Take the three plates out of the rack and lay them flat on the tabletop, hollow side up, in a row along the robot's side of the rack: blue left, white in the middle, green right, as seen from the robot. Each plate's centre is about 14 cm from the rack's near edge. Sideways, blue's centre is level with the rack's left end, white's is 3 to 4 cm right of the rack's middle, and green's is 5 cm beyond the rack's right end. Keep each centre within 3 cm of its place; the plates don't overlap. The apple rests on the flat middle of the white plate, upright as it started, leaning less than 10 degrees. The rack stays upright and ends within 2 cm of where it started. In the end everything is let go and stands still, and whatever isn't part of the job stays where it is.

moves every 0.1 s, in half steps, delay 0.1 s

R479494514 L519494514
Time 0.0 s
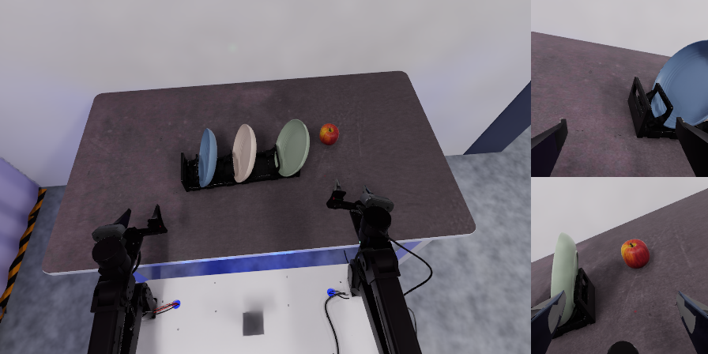C559 R562691360492521597592538499092 L412694345503521598598478501092

R455490528496502498500 L535488530498502500500
R448480539494510495479 L542476540500504500484
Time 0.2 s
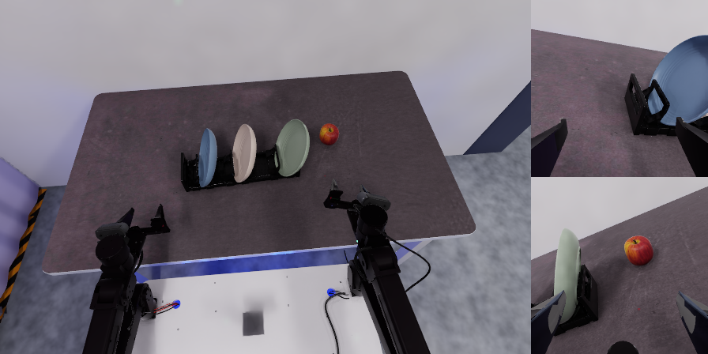C559 R558692361490523597593537500092 L415695346505524597598479500092

R452470541493516493479 L544466545500506500484
R452472541491518493489 L550468545498510500491
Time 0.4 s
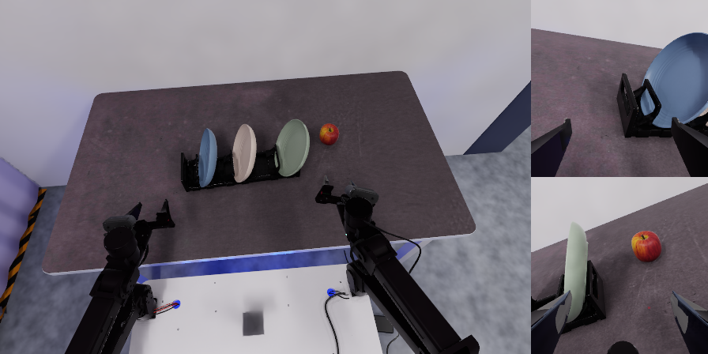C559 R552690365492527596594535498077 L420694350507526596598480498081

R469480529494514497500 L533474531500506498500
R471486527488516495482 L537478532498512500480
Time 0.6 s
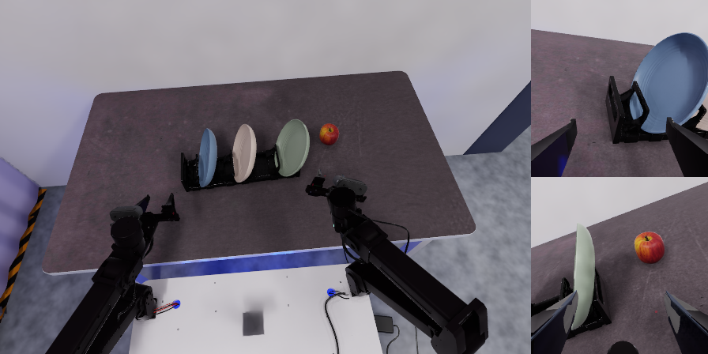C559 R547688368497531595595531493072 L424692354511528596598480495076

R461486532483516490482 L548478541492518501480
R456490534479518488491 L558478544490522501490
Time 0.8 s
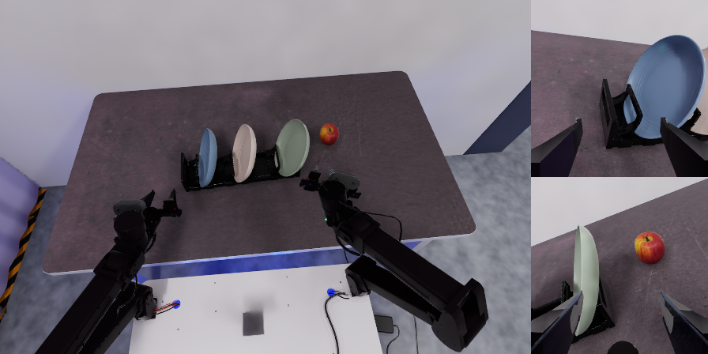C559 R543687371501535594595529488059 L427691357514530594598480492062

R460496534475520485489 L562482542488528501488
R460498534470524483490 L564486545486534503489
